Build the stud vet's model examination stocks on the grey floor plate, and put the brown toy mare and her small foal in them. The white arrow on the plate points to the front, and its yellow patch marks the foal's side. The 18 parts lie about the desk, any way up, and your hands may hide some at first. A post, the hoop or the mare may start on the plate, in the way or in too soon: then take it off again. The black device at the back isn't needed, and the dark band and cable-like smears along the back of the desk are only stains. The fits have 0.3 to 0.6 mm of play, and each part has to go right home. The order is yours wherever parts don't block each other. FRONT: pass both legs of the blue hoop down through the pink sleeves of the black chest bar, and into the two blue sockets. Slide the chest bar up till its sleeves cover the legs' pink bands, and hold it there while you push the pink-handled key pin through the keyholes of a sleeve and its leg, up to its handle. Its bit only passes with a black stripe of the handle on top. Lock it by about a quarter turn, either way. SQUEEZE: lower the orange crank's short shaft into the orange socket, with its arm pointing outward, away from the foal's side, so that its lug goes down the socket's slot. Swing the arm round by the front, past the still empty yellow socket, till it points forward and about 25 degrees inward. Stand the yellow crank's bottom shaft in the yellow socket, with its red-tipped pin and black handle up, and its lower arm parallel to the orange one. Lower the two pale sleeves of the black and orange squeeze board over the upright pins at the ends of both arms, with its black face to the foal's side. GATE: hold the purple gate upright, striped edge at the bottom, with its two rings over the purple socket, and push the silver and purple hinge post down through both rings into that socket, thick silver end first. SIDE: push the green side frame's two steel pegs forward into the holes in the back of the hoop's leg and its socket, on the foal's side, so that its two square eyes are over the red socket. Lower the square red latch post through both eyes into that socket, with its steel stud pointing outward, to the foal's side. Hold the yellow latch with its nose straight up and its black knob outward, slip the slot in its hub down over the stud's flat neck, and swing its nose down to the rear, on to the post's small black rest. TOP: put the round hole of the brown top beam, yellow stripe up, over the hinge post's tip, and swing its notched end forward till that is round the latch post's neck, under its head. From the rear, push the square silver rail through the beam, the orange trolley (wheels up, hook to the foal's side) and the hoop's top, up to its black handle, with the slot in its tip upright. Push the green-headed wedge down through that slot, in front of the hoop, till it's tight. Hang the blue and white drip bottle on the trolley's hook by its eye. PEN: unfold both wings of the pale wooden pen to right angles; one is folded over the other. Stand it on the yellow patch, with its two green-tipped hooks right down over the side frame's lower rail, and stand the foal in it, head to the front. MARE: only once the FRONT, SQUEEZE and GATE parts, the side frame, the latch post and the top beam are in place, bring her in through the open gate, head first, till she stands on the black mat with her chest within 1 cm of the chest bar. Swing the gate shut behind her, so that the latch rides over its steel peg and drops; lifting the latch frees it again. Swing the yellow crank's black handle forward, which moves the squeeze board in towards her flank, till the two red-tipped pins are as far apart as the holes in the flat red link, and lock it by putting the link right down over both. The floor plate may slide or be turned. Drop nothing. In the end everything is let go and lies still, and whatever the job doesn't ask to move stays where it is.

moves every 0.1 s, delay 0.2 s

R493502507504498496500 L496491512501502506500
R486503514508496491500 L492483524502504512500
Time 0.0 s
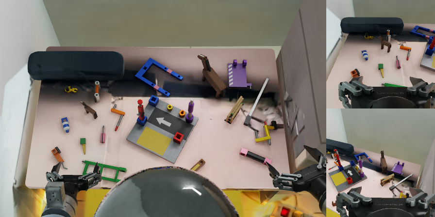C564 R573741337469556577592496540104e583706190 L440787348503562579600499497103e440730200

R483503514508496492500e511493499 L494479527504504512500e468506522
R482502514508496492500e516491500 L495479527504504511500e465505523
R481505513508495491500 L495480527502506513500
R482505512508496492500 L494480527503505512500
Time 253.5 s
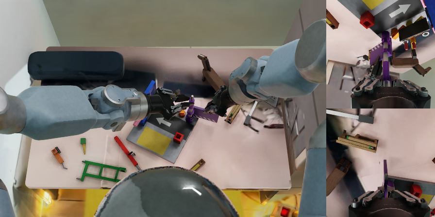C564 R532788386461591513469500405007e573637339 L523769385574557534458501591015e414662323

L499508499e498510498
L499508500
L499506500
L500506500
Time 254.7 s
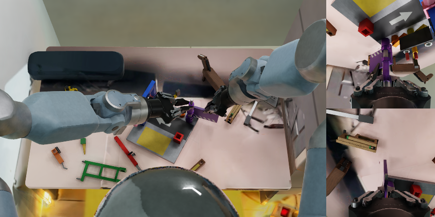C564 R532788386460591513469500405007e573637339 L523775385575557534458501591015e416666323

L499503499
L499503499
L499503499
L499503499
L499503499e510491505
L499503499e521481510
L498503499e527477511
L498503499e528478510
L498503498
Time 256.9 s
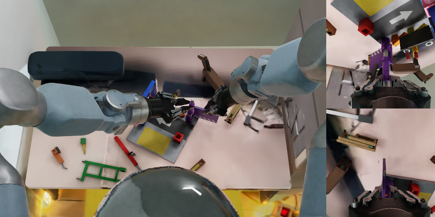C564 R533782385460591513469501405018e574632338 L523775385574557534459500591024e424657327

R490480486 L485486494
R488482487498501501500 L489494492499502503500
R483480483498502501500 L489500487499504506500
R477476482498502501500 L486499487499505507500e491487496
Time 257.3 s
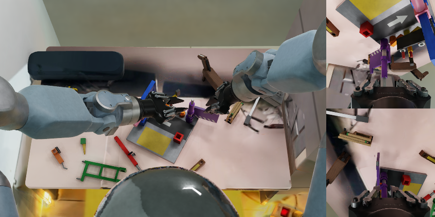C564 R530772379460591513467499406023e576621334 L516771382574559533459500591026e417654324

R483485486 L490499491499503504500e491494496
R484484487498501501500 L494500492499503505500
R481480484498502501500 L494504487499506508500
R476475482498502502500 L493506485499508509500
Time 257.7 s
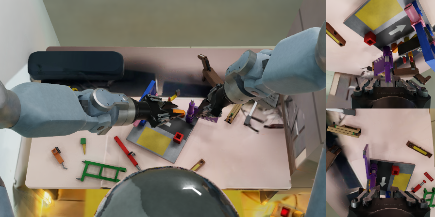C564 R524766374459591511465496407023e575615331 L513772378570565529463498593026e416651324

R484484486 L494505490499505506500
R485485487496503502500 L494504489499504507500e499495499
R481481484494506503500e508490491 L491507485499506510500e500493499
R476475482494506505500e510488489 L493505485498507509500
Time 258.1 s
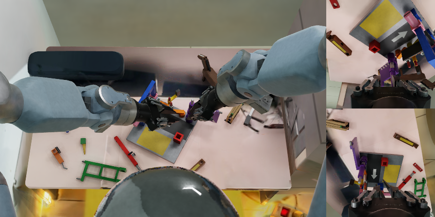C564 R517758368458590509461491408023e576609327 L510775373564574522472496596026e418647324

R477476481492508506500 L493506484498508510500
R477476481490510507500 L489508483499509513500
R482482486492507505500 L491506485499507510500
R483482486492507505500 L489506486499507510500e500498500
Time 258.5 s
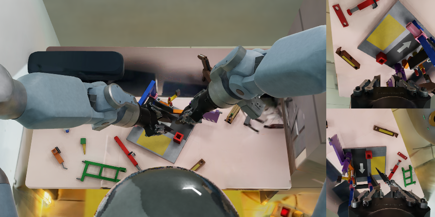C564 R508748360452587504451477416023e579605324 L507778367554583513483495598026e421643325

R480478483491509506500 L483509484498508512500e499500500
R483481486493507505500 L491505487498505508500
R482481485492507505500 L485506488499505510500
R480479483490510506500 L474508487500507513500
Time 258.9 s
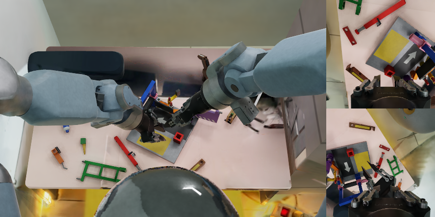C564 R501741354446584500444464425023e582603321 L502781362542590507493496600026e423641325

R483482486493507505500 L476507489500506510500e496500499
R493492493497502502500 L474506492500504509500e489503498
R499498498 L470507492500504510500
L470507490500505511500
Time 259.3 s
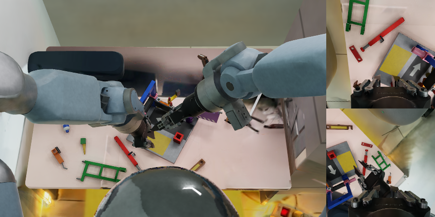C564 R496735349441581497440454435023e584602319 L491784358527596504501495600026e426639326

L466507492500505512500
L464507492501505512500e494502499
L464507493501504512500e490505498
L468508489500503510500
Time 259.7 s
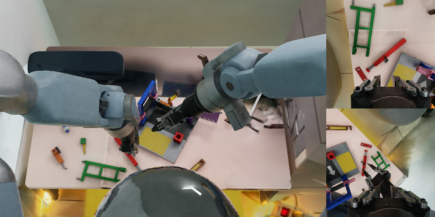C564 R496735349441581497440454435023e584602319 L478787355510599504510495599026e426638326

L469508490500505511500
L467508491500505511500
L480504495500503506500e499502500
L483503495500502505500e496504500
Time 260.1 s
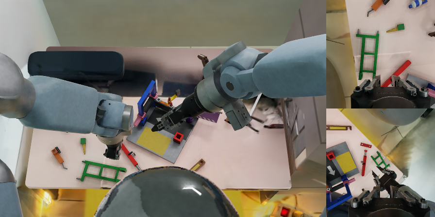C564 R496735349441581497440454435023e584602319 L465791352496600504516497599026e425639326

L484504494500501506500
L485504493499502505500
L486504495500502504500
L487503496500501504500
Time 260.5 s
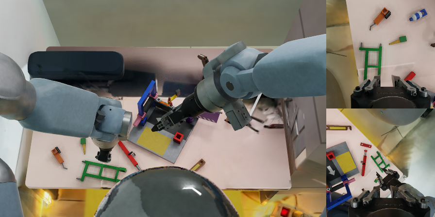C564 R496735349441581497440454435023e584602319 L459792350488599504519498598026e426639326

L491502496500501503500
L493502496499501503500
L492502496499501503500
L492502497e496504500
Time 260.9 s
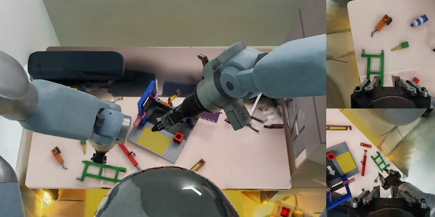C564 R496735349441581497440454435023e584602319 L455793349484599505521499598026e427639326

L491502498500501502500e494504499
L495502497
L500501496
L500500497
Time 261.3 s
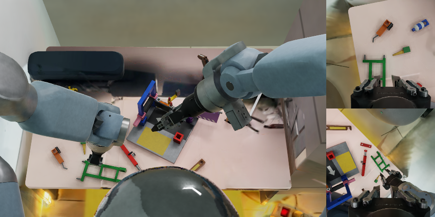C564 R496735349441581497440454435023e584602319 L452793349481598505522499598026e426640326

L500500498
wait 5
L498509499
L497516500
L495515501
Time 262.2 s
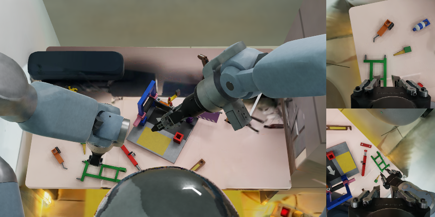C564 R496735349441581497440454435023e584602319 L452794349482598505522500598026e426641326

L495512502
L496511502
L497510501
L497508502
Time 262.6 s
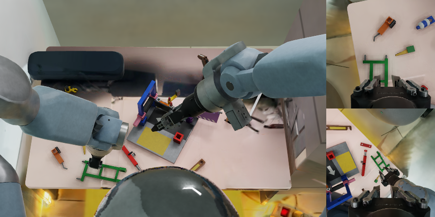C564 R496735349441581497440454435023e584602319 L451800348482598504522500598026e426645327

L497508502
L497508502
L498506502
L498504502e496507500
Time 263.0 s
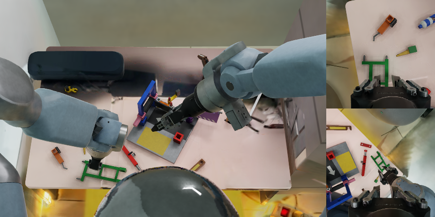C564 R496735349441581497440454435023e584602319 L450803348482598504522500598026e426648327

L498504502e495507499
L499503500500500501473
L500501501500500501473
L501500501500500500483
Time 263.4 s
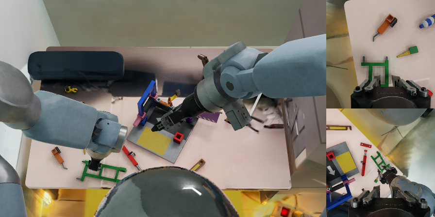C564 R496735349441581497440454435023e584602319 L450804349481598504522500598016e425650327

L500500501501500500493
L500500501501500500493
L500500500500500500493
hold
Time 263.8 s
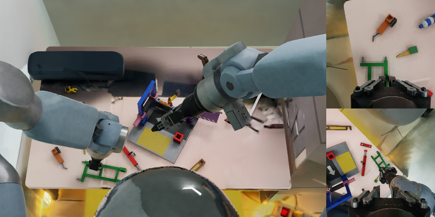C564 R496735349441581497440454435023e584602319 L450804349481598505522499597007e426650327

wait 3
L500485501
L500470501
L506465503508501497493
L513469502514503494493
